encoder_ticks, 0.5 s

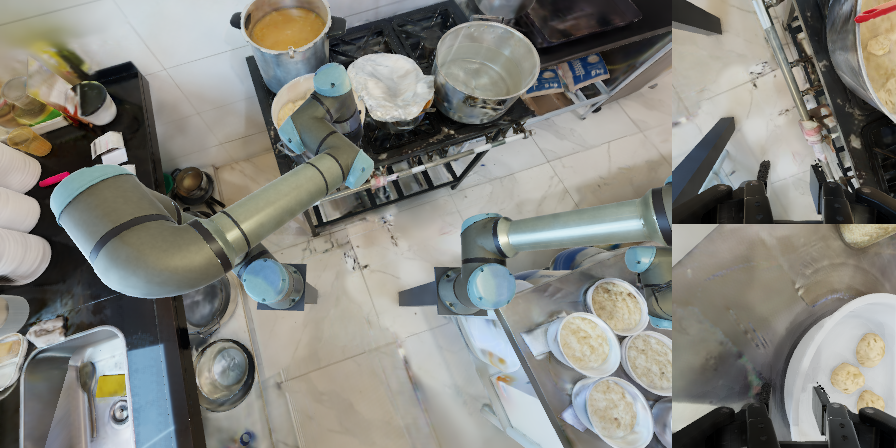R joints -6 -55 111 -168 -99 110, 28 -966 -7, -18 -36 -91, -41 -82 41, 37. L joints 47 -97 117 -120 -101 50, 392 52 218, 0 -24 -97, 100 -7 2, 35. Camera -69 90 986, 29 3 -96, 3 -100 -3
1983,1422,3308,135,926,3301,37,2579,946,3379,681,903,2622,35

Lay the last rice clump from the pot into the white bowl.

1988,1377,3323,166,924,3306,36,2579,946,3379,681,903,2622,35
